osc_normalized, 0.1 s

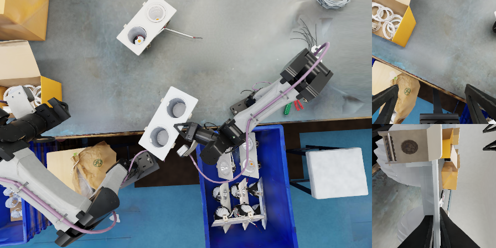R 56 32 504, 73 61 -30, 26 17 95, 5. L 274 358 634, 47 -1 -88, 2 -100 2, 90. Camera -2 0 1179, 8 0 -100, -48 -88 -4

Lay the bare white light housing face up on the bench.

[0.074, 0.054, -0.012, 0.014, -0.027, -0.049, 1.00, 0.000, 0.000, 0.000, 0.000, 0.000, 0.000, -1.00]
